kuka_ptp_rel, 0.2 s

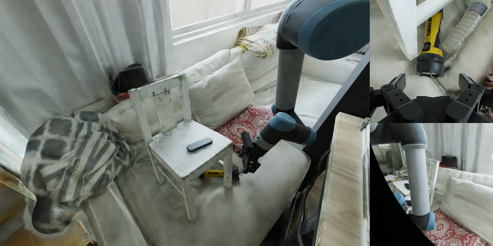R joints -143 19 85 -217 -88 5, 297 411 140, 27 26 -93, 55 -83 -7, 85. Camera 228 880 825, 48 -54 -69, -79 -61 -6

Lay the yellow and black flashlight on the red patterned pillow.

PTP_REL {A1 0.87, A2 3.64, A3 -6.76, A4 2.32, A5 -1.53, A6 0.09}
GRIP(84.9)
